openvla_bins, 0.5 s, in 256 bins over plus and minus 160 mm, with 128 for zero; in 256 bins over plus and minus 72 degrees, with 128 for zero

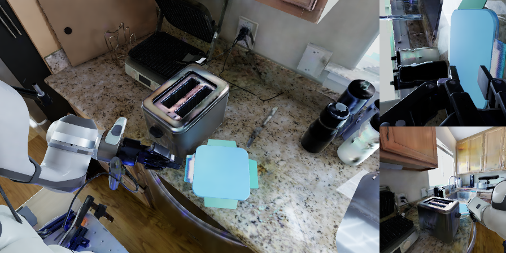R -39 108 720, 95 27 18, -30 51 81, 27. Camera 790, 0 -57 -82

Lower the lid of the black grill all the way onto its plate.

129 111 105 130 115 141 75
